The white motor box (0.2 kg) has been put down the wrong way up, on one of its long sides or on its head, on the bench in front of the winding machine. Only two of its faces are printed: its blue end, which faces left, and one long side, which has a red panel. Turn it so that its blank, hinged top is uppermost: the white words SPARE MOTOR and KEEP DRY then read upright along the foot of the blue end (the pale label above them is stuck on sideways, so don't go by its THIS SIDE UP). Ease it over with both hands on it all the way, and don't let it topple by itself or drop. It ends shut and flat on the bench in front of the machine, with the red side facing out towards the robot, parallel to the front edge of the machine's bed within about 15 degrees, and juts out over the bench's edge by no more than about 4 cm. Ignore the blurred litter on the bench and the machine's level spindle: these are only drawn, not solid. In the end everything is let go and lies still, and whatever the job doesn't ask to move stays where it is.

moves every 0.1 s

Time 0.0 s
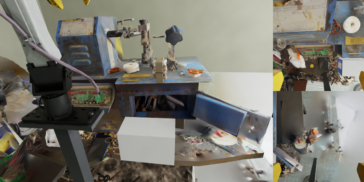C524 R620479376509589544598499482094 L444480410508590544598500482094

R488506498501496498489 L503506495501505500489
R477513495503492496489 L507513490502509501489
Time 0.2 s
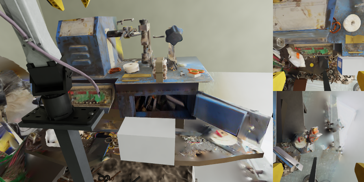C524 R618482376507590544599499485086 L444483409508591542598500481086

R468516492505489494478 L510516486504514501478
R466512490507488492483 L512513484506517501483
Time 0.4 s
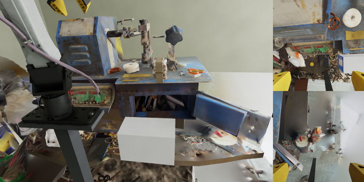C524 R612486375506589546600497493070 L445487406510591541597500476071

R466513490507488492493 L514513484507518500493
R480508493504494494500 L511507490506514500500
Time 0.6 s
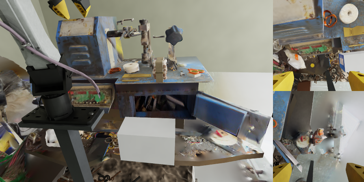C524 R606488374505587549600494500067 L446489404512590542596501471067

R481511493504495494484 L512508491505515500484
R478514495506494493484 L513512491506516500484
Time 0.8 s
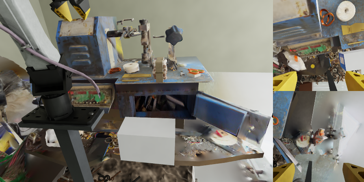C524 R601491373505586550599491507055 L447492402515589543593502464056

R471518492506492493492 L515517487506518500492
R483509494505496495500 L512509490506514500500
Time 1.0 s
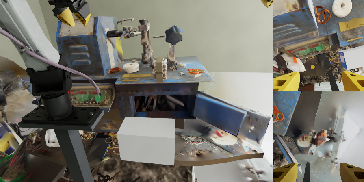C524 R596495372503585552598487514051 L449496399517589542591502458052

R485510495505497495484 L513509491506515500484
R481514496506495494484 L514513491506516500484
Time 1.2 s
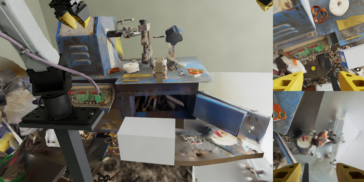C524 R592498371503584554597485518039 L450499398519588543589503454040

R473520494506492494493 L516519487505518500492
R485511496505497495500 L513511491505515500500
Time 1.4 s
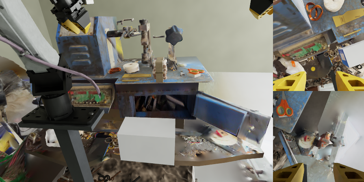C524 R587501370502583555595482524035 L451502396521588542586504449036

R486512497506497495484 L513511492506515500484
R482514498507496495484 L514515492507516500484
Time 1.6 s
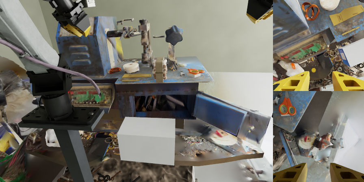C524 R583505369501582557593479529023 L452506394524587542582505444024

R475521495507493494492 L516521488506518500493
R486512497506497496500 L514512492505515499500
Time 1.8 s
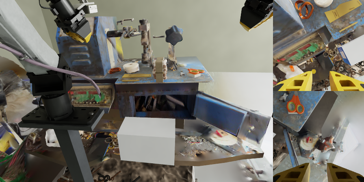C524 R578509368500582558591476535019 L453510392526587541578506438020

R487512498506498495487 L513512492505515499487
R482514499508496495487 L514516492506516499487
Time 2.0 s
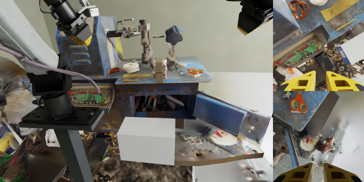C524 R576511367500581559589473536011 L454512391528587541576506435012

R476521497507493495500 L515522488506518499495
R487515498505497496500 L513513492505515499500
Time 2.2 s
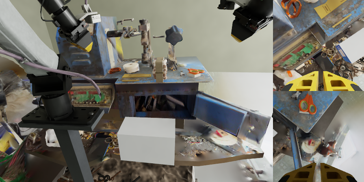C524 R570516366497579561585470543004 L456518388531586540571507430004

R487516499505497495496 L513514493506515499495
R482519500507495495500 L514517493507517499500
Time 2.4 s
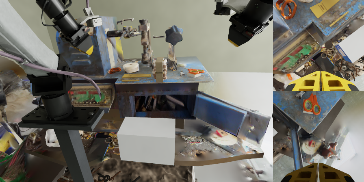C524 R567519366496578563583467545000 L457521387533586540567509426000

R477526497506492494500 L515524488506518500500
R487517498505496495500 L513515492505515499500
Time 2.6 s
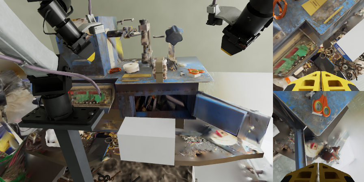C524 R563525365495577564579464550000 L458526385535586538561509422000

R488517499505496495500 L513515493505515499500
R483519500507494495500 L513519494506517499500
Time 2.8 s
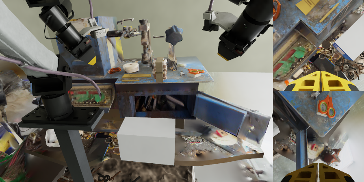C524 R561526364494576565577462551000 L459528384536585537558510419000

R478528498506491493500 L514526489506519499500
R488519498505494494500 L512516492505515499500
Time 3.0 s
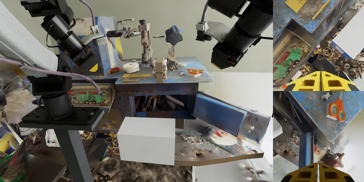C524 R555533363491574566572459556000 L460534382539585535551511415000

R489519498505494493500 L513516493506516499500
R484521500507492494500 L513519494507517499500
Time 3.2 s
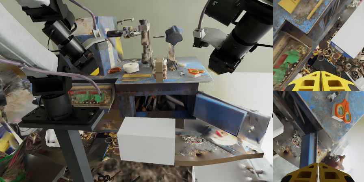C524 R553536363490573568569457557000 L461537381541585534546513412000

R480530498506489492500 L514528489506519499500
R490521497505492492500 L512518492505515498500
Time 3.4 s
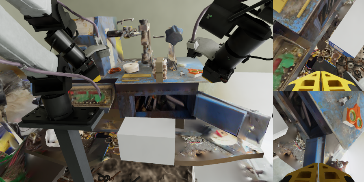C524 R549542362488572568564453561000 L462543379543584533540515410000

R490521497505491491500 L512518493505516498500
R485523499507490493500 L512522494506518498500
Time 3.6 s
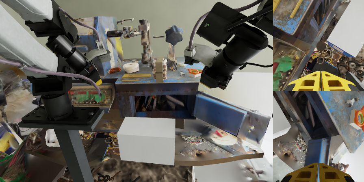C524 R546545362485571569560451563000 L463546379545583533534518408000

R483532498506488490500 L513531490505520499500
R487537496506487488500 L512534488504521499500
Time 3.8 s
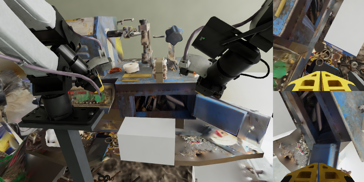C524 R542551362482569570554448566000 L464552377547583530527519406000

R487536496507486488500 L512534488505522499500
R489534496507486488500 L512532487504521499500
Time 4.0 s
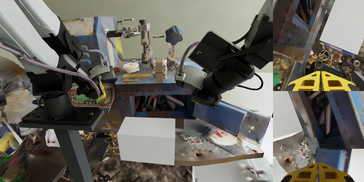C524 R539558361479568570547444568000 L465559376549583527518521404000

R492536496507485488500 L511532487504522499500
R493534497507485488500 L510531489504522498500
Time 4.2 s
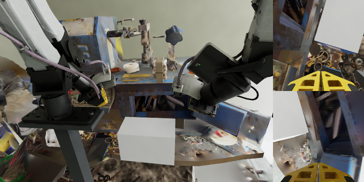C524 R537564360476566571540440569000 L465565375550583524509523403000

R496533496505486487500 L510529489503520498500
R498522497504490490500 L508518489502516498500
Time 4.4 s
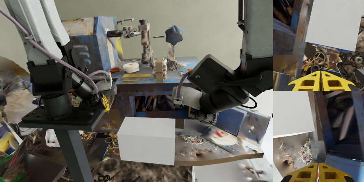C524 R537568360475566571533437570000 L466569373552583520502522403000

R497517498504491493500 L507513494503513498500
R494515499504491495500 L506511498505512497500
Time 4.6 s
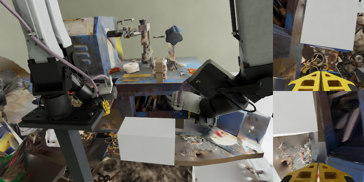C524 R536572360474565571527434570000 L466573372552583517495523403000

R497517497503491494500 L506512497503511497500
R497515497502492495500 L506510497503510497500
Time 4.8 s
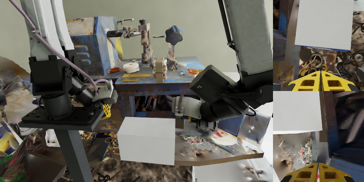C524 R536575359473565571523433570000 L467576371553583515490523403000

R495511498502493496500 L505507500504509497500
R495509499501494497500 L505506501503508497500
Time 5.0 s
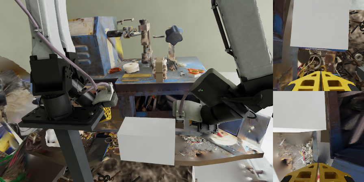C524 R537576359473565571520432571000 L467577370554583513488523404000

R494508500502495498500 L505505503504507497500
R492507500502495499500 L505505507505506497500
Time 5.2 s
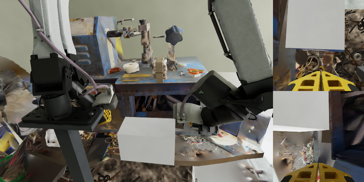C524 R537578358472566570516431571000 L467579369554583512484523404000

R493508501502496499500 L504505508504506497500
R491504502502497500500 L504502507503505497500
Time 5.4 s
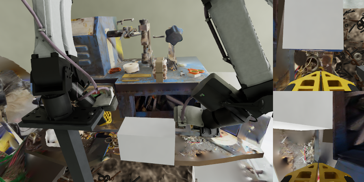C524 R537580358472566570514431571000 L467580369554584510483523404000

R490501502 L504499509504504497500
R490499502 L504497509505503497500
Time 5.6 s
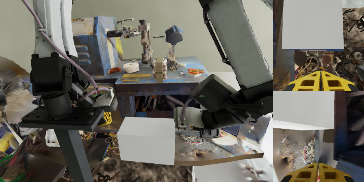C524 R537580358472566570513431571000 L467580369554584510482523405000

R491498502 L504497509504502497500
R491498502 L504497508504502497500
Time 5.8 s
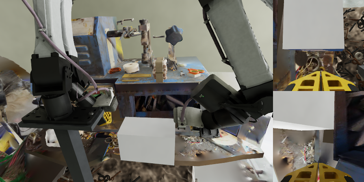C524 R537580358472566570513431571000 L467580369554583510481524405000

R491498502 L504497508503502497500
R493499502 L504498506503501497500
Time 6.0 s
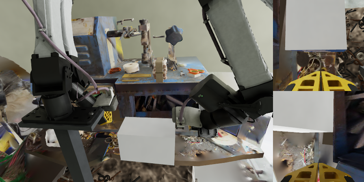C524 R535580359471565570513430571000 L467580370555582511480526406000

R496499501 L503498504
hold
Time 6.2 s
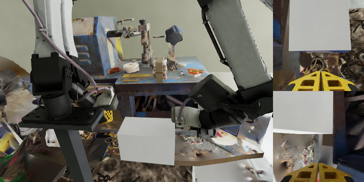C524 R535580359470565570513430570000 L468580371556582512481528406000

hold
hold
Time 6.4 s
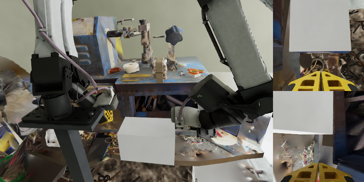C524 R535580359470565570513430570000 L468580371557581512481528406000

hold
hold
R498510501 L502511499
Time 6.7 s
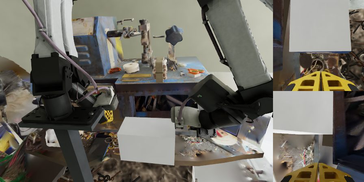C524 R535580359470565570513430570000 L468580371557581512481528406000

R497521501 L504521499
R497534500 L506534492496500500500
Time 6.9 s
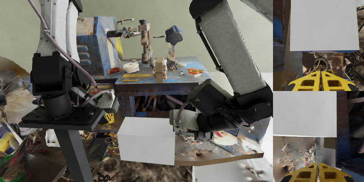C524 R533582359469564570514430570000 L468582373557581516481532407000

R497540499 L508540491495500500500
R498532500 L506534493495499501500
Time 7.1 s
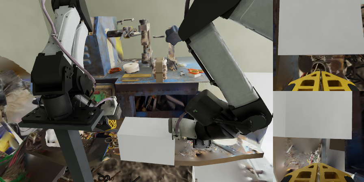C524 R533589359469565570513430570000 L470589373558580515480533408000

R498532501 L505534493495499501500
R497534502 L505537495496498501500
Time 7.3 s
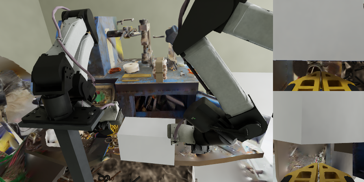C524 R531596359469565570513430570000 L471596372558580514479532407000

R498531501 L504534495497498502500
R498518501 L505520493496498502500
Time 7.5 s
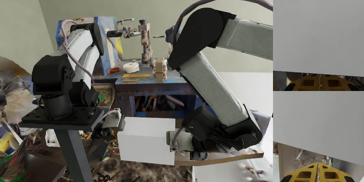C524 R531602359470565570512430571000 L472601371558580513479531407000

R493505502 L507508495497498502500
R481496503500500504500 L513501496497500499500
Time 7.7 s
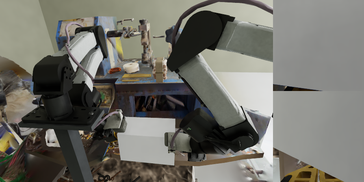C524 R529603359469565569512430571000 L474601371559580513479531407000

R472491502499498508500 L516499492496501496500
R466485502500498511500 L516497491496501494500
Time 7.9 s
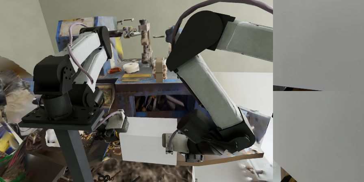C524 R528603359469565569512430571000 L475601371559580513478531407000

R462482501499497513500 L515495491495502492500
R462480502500497513500 L514494490495503493500
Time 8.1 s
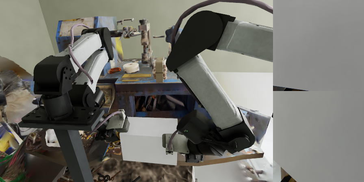C524 R528604359469565570511430570000 L476602371559580513479531407000

R462479502499496514500 L513492491496503493500
R462473503498496514500 L514488490496504492500
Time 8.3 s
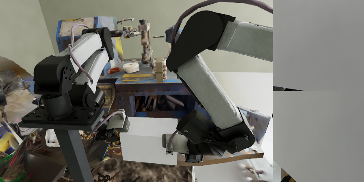C524 R528604359470565570511430570000 L476602371559580513480530407000

R461468504497496515500 L514483490497505492500
R457460504493495517500 L515476489498505490500
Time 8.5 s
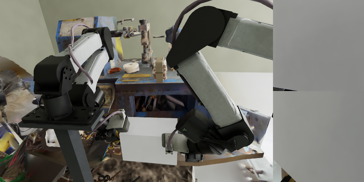C524 R528603359470567568511431572000 L476601370558580513480530407000

R454453506490495520500 L518469490498506489500
R455452508487494521500 L519469491499506489500
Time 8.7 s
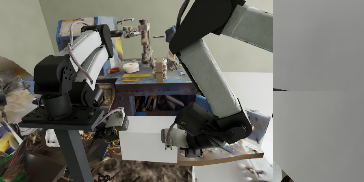C524 R528600359471569566511434574000 L475599370558580513480529406000

R455453508485494522500 L519470493500506488500
R455456507483492523500 L519473491498505488500
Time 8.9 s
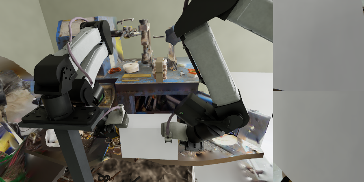C524 R528597361470575559513442580000 L475596370558580514480530407000

R455456507482492523500 L519474492498505488500
R456457508481491523500 L520475495499505488500
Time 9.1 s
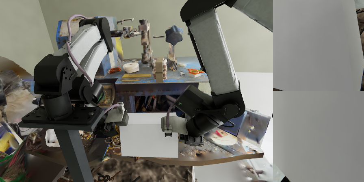C524 R528595361469580551514451586000 L476594370558580515481531407000

R456457508481491523500 L520476494498505489500
R457459508481490523500 L519478493496505490500
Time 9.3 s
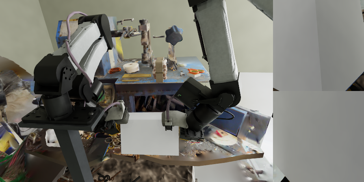C524 R529594362468584544515459590000 L476593371559579516482532407000

R457460510481490523500 L518480492494505490500
R457462512482490523500 L518482495491504491500
